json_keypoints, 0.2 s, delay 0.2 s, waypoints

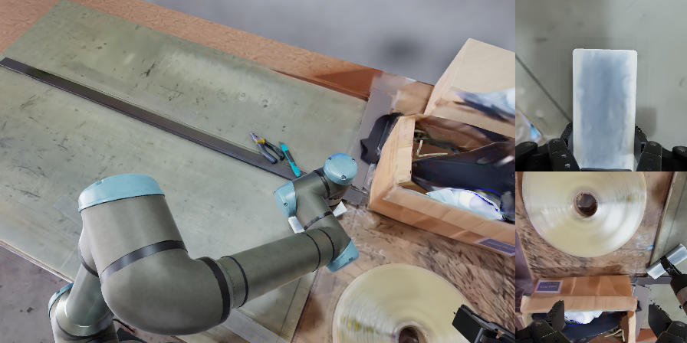R 377 -328 422, 49 0 -87, 0 100 0, 88. L 599 -44 20, -1 0 -100, 67 74 0, 60. Camera 220 -4 952, 42 19 -89, 40 -92 0
{"right": {"points": [318.6, -328.1, 527.3, 376.6, -381.7, 422.2, 377.1, -274.2, 422.7]}, "left": {"points": [600.1, -44.3, 140.3, 626.3, -14.1, 20.2, 572.3, -73.7, 20.4]}}

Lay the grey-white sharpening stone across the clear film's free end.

{"left": {"points": [599.0, -44.0, 200.3, 612.9, -28.8, 80.3, 585.7, -59.0, 80.2]}}
